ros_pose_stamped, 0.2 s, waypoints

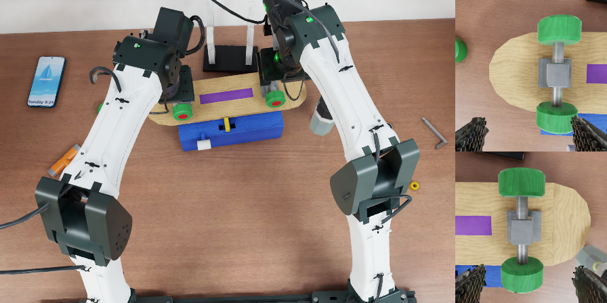R 477 -102 186, 30 3 -95, 11 -99 0, 62. L 437 146 196, 35 12 -93, 13 -99 -8, 62. Camera 23 20 891, 37 0 -93, -3 -100 -1
right_pose: {position: {x: 0.4769, y: -0.1016, z: 0.1857}, orientation: {x: -0.987, y: -0.053, z: -0.152, w: 0.007}}
right_gripper: {position: 0.0616}
left_pose: {position: {x: 0.4367, y: 0.1458, z: 0.1957}, orientation: {x: -0.981, y: -0.057, z: -0.179, w: 0.050}}
left_gripper: {position: 0.0618}

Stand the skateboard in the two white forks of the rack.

right_pose: {position: {x: 0.4848, y: -0.0925, z: 0.1782}, orientation: {x: -0.985, y: -0.055, z: -0.164, w: 0.013}}
right_gripper: {position: 0.0611}
left_pose: {position: {x: 0.4562, y: 0.1271, z: 0.1930}, orientation: {x: -0.986, y: -0.055, z: -0.158, w: 0.011}}
left_gripper: {position: 0.0581}
